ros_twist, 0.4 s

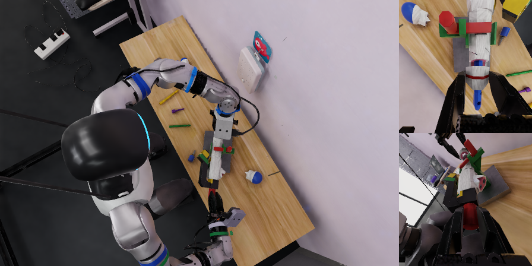R 213 -118 113, 18 96 -23, 66 -29 -69, 19. L 300 77 136, -14 -27 -95, -90 43 1, 31. Camera 148 -161 1067, 8 26 -96, 95 -30 0

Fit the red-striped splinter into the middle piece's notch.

right_twist: {linear: {x: 0.000, y: 0.000, z: 0.000}, angular: {x: 0.00, y: 0.00, z: 0.00}}
right_gripper: {position: 0.000}
left_twist: {linear: {x: -0.004, y: -0.001, z: 0.000}, angular: {x: 0.00, y: 0.00, z: 0.01}}
left_gripper: {position: 0.000}
